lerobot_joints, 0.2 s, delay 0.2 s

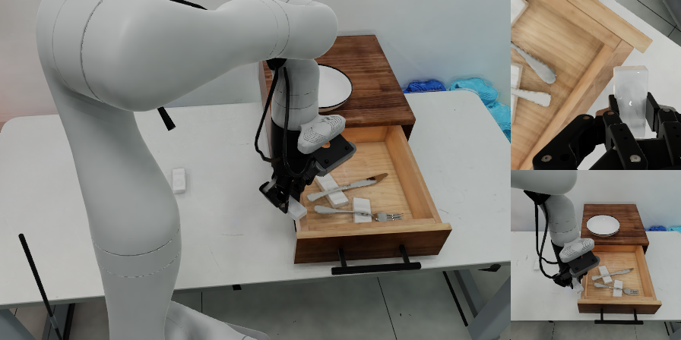R joints 85 89 282 101 176 -65 -106, 358 55 163, 0 -1 -100, -88 48 -1, 30. Camera -179 -82 863, 63 24 -74, 36 -93 0
{"j1.pos": 84.7, "j2.pos": 89.3, "j3.pos": 281.8, "j4.pos": 101.0, "j5.pos": 176.5, "j6.pos": -65.0, "j7.pos": -105.8, "grip.pos": 34}

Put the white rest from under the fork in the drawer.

{"j1.pos": 74.8, "j2.pos": 102.5, "j3.pos": 278.0, "j4.pos": 82.0, "j5.pos": 187.1, "j6.pos": -72.5, "j7.pos": -84.1, "grip.pos": 0}
